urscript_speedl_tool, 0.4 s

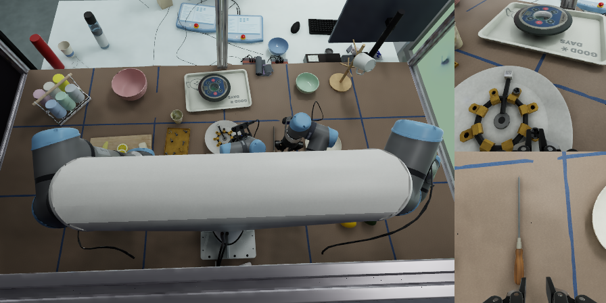R 304 1296 529, 0 100 0, 100 0 -5, 30. L 61 1376 636, -27 79 55, 90 1 43, 12. Camera 1438, 1 93 37, 100 -1 0

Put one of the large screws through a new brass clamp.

speedl(in_tool([0.000, 0.000, 0.000, 0.00, 0.00, 0.00]), a=5) # right
rq_move(169) # right
speedl(in_tool([-0.006, -0.002, 0.008, 0.00, 0.00, 0.00]), a=5) # left
rq_move(255) # left
